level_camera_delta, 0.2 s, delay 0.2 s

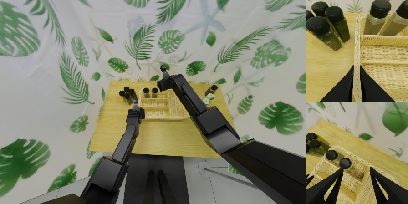R 64 457 405, -32 76 56, 87 0 50, 66. L -107 571 264, -1 70 71, 100 0 2, 14. Base. Camera 642, 0 87 50, 100 0 0

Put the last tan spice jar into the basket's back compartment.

R590503504499516500505 L500500500500500500493 B500500500
